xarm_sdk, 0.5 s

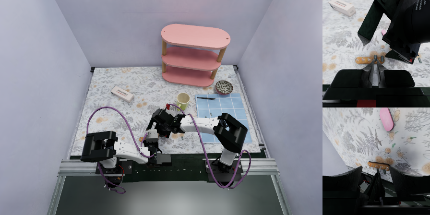R 194 84 54, 34 46 -82, -22 -81 -55, 88. L 149 93 52, 93 3 -35, 3 -100 -1, 7. Camera -177 29 949, 51 1 -86, 0 -100 -1
right.set_servo_cartesian([193.7, 83.7, 53.5, -146.1, -10.2, -21.8])
right.set_gripper_position(816)
left.set_servo_cartesian([149.1, 93.2, 52.4, -178.4, -69.3, 0.0])
left.set_gripper_position(61)

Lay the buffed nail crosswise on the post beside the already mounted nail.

right.set_servo_cartesian([188.2, 89.4, 56.5, -145.1, -8.2, -20.4])
right.set_gripper_position(823)
left.set_servo_cartesian([149.2, 92.8, 49.6, -179.1, -69.3, 0.6])
left.set_gripper_position(19)
